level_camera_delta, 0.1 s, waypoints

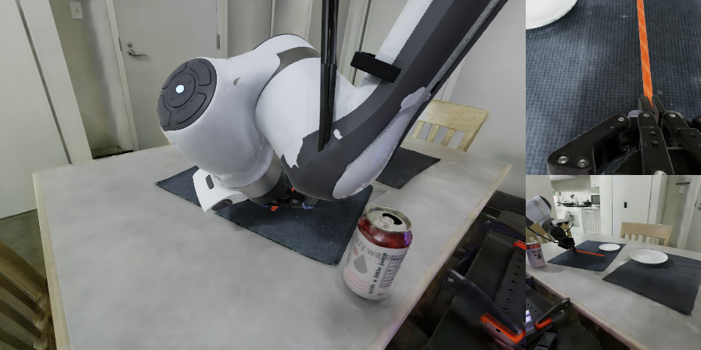R 56 285 436, 35 70 62, 88 -2 -48, 5. Camera 310, 3 46 89, 100 -6 0

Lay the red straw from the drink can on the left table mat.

R493503498500500503495
